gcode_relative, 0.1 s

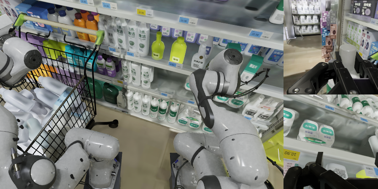R 351 -304 402, 47 -1 -88, 0 100 -1, 88. L 360 689 673, 58 81 -9, 81 -58 0, 27. Camera -311 16 1141, 60 1 -80, 2 -100 0

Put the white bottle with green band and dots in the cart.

T2 G91 G1 X5.5 Y7.6 Z-9.4 A-0.1 B-0.2 C0.5 S0.0
